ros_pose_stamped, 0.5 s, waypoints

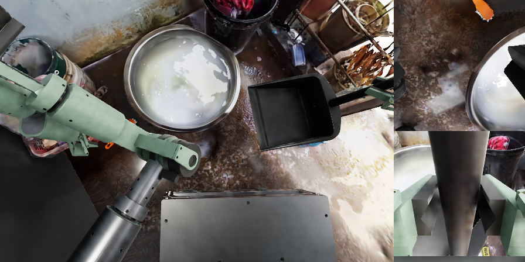R 522 -361 475, 59 70 -41, 77 -64 1, 29. L 397 452 401, -2 -3 -100, 100 3 -2, 75. Camera 312 200 896, 17 -8 -98, 0 -100 8
right_pose: {position: {x: 0.5221, y: -0.3610, z: 0.4752}, orientation: {x: -0.758, y: -0.358, z: -0.495, w: 0.228}}
right_gripper: {position: 0.0289}
left_pose: {position: {x: 0.3974, y: 0.4518, z: 0.4013}, orientation: {x: 0.697, y: 0.717, z: -0.015, w: 0.003}}
left_gripper: {position: 0.0754}

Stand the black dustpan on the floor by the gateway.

right_pose: {position: {x: 0.3992, y: -0.5281, z: 0.4772}, orientation: {x: -0.728, y: -0.416, z: -0.474, w: 0.269}}
right_gripper: {position: 0.0000}
left_pose: {position: {x: 0.3974, y: 0.4519, z: 0.4013}, orientation: {x: 0.697, y: 0.717, z: -0.015, w: 0.003}}
